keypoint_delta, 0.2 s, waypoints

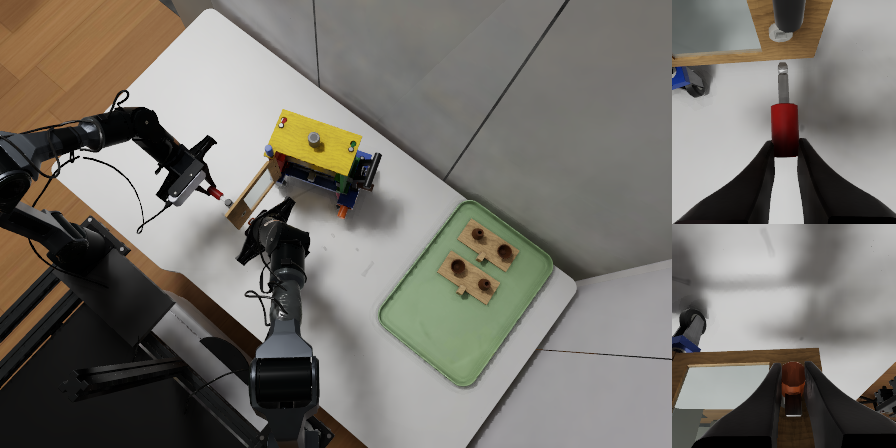R -170 1067 230, -38 87 32, -62 1 -78, 17. L -281 1065 317, 40 87 -29, -61 1 -79, 17. Camera 1191, 0 98 22, 100 0 0

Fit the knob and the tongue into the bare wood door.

R499497504490498489511498515 L503501497511498507490499481
